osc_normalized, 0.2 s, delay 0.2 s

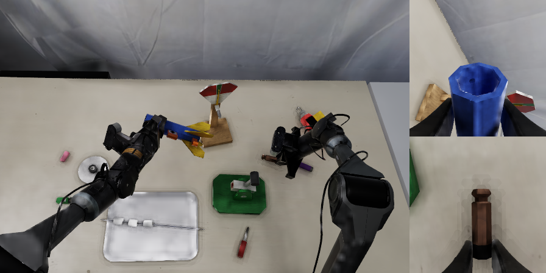R 404 -287 37, 9 31 -95, 97 -25 1, 16. L 417 79 217, 87 -34 -37, 25 -36 90, 39. Camera -4 -3 926, 48 -5 -88, -2 -100 4

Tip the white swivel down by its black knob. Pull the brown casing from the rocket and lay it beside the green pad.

[0.004, -0.001, 0.006, 0.000, 0.000, 0.000, 1.00, 0.000, 0.000, 0.000, 0.000, 0.000, 0.000, 1.00]
